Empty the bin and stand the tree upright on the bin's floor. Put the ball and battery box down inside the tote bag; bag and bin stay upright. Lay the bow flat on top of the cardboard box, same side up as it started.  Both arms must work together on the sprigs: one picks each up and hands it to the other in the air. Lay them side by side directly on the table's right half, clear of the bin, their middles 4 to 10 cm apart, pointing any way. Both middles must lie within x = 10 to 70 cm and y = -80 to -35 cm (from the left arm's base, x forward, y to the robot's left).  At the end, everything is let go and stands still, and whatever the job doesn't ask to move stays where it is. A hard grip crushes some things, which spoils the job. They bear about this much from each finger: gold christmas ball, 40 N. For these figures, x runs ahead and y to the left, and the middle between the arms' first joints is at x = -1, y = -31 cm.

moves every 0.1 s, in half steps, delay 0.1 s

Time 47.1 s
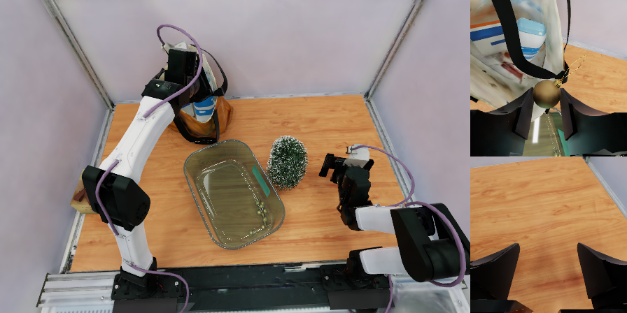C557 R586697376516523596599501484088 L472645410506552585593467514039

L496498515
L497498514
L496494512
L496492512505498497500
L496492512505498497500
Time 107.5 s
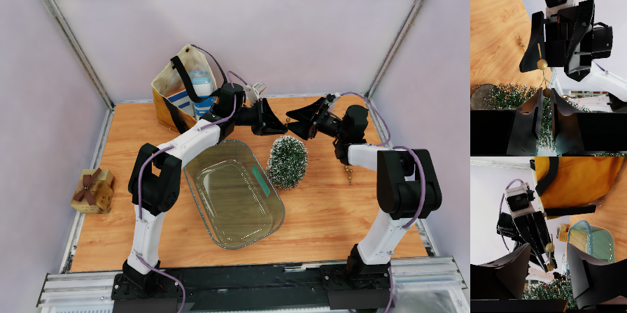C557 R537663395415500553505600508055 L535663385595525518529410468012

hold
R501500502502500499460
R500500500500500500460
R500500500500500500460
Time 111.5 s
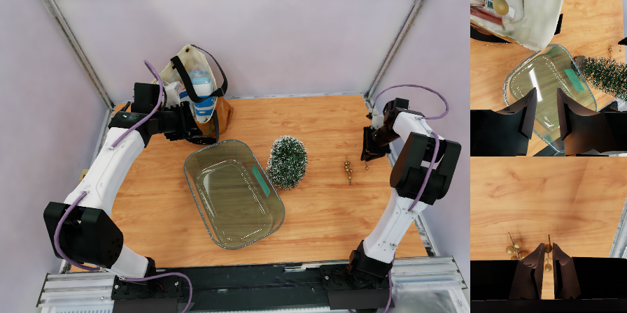C557 R615711388493596527600508495012 L466659378545565561588457481030

R508526480490494490490 L414538481499488530500
R502526482491498494490 L434532484498490526500
R498528482492500498490 L447528483497492521500
R496524483492500498490 L460522484496494515500
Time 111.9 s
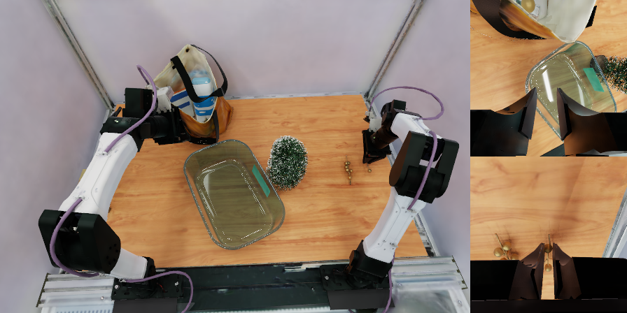C557 R617714387498597525600503498012 L457663377535569564593468484030

R494520485494500499490 L467518484496494512500
R494516485494500499490 L470516484495494511500
R493516483494500499490 L473516485496494508500
R494514485494500499490 L475516485496494508500
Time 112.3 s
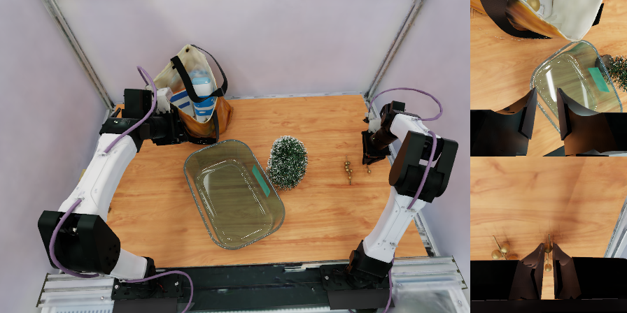C557 R617714387498597524600503498012 L456663377533569564594470484030

R494512485494500499490 L475516485494494506500
R494512485494500499490 L475514485496494508500
R494512485494500499490 L475514485496494508500
R494512485494500499490 L475514485496494508500
R494512485493500500490 L477514487494494506500
R494512485493500500490 L477514487494496506500
R494510485494500499490 L479512487496496505500
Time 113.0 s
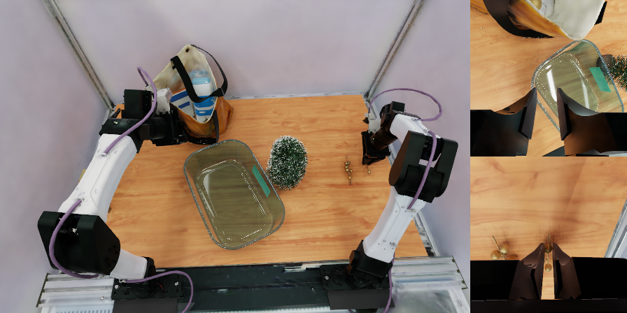C557 R617715386498597524600503498012 L455664376532570564594470485030

R495510486494500499490 L483510490496496505500
R495510486 L483510490496496505500
R495506489 L484508491496496505500
R495506489 L486508490498496504500
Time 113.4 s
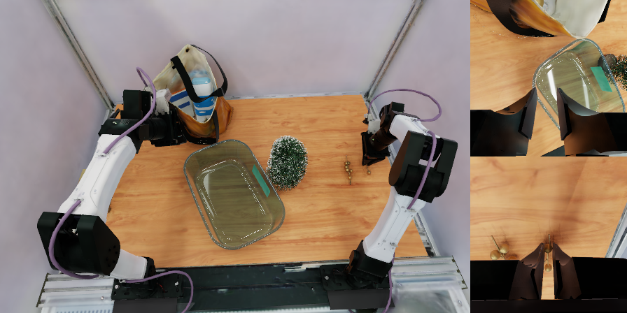C557 R617715386498597524600503498012 L454664376532570564594471485030

R495506489 L486508490
R495506489 L486508490
R495506489 L486508493
R495506489 L487508495
R496506491 L487508495
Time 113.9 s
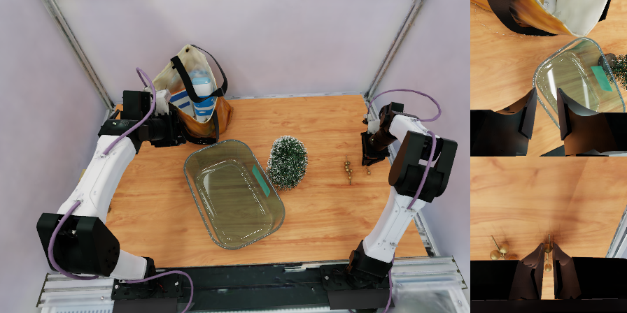C557 R616716385498597523600502499012 L454664376532570564594471485030

R498502494 L487508495
L487508495
L487508495
L487506495
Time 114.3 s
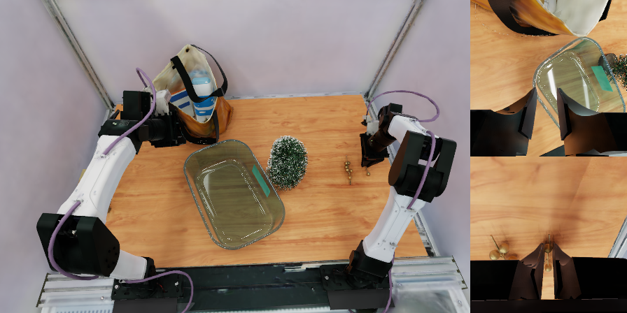C557 R616716385498598522600502499012 L454665375531570564595471485030

L491504497
L493502497
L498502497
hold
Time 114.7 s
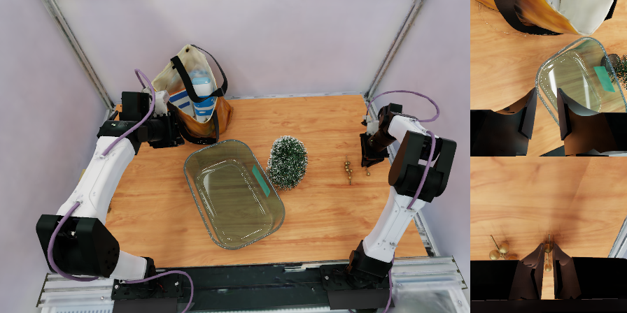C557 R616716385498598522600502499012 L453665375530571564595472487030

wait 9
R501498497500500500517
R501500497500500500517
R501500497498500501515
R503500501
